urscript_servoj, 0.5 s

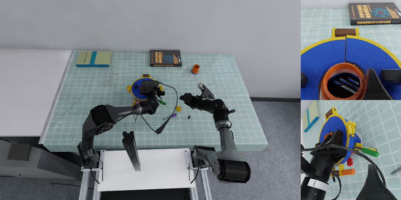R joints -7 58 -40 48 49 -5, 259 -209 231, 58 49 -65, -18 -71 -69, 39. L joints -62 114 -79 79 49 -107, 386 -41 170, 88 -6 -48, -8 -100 0, 34. Camera -194 -8 968, 52 -2 -85, -1 -100 2
servoj([-0.1305, 1.0037, -0.6967, 0.8381, 0.8509, -0.0866]) # right
rq_move(154) # right
servoj([-1.0894, 1.9832, -1.3869, 1.3724, 0.8604, -1.8654]) # left
rq_move(168) # left

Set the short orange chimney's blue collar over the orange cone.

rq_move(152) # right
servoj([-1.1341, 1.9371, -1.3536, 1.3542, 0.8954, -1.8631]) # left
rq_move(167) # left
